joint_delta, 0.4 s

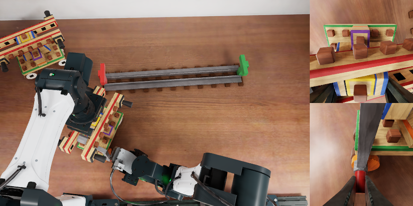R joints 70 111 33 48 3 1, 153 157 49, 34 80 -50, 92 -39 0, 14. L joints -8 87 76 -80 4 -76, 251 205 183, -3 -7 -100, 93 -37 0, 64. Camera 31 29 898, 35 0 -94, -3 -100 -1

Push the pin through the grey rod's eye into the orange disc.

R501496500498502501517 L501510493501499497459
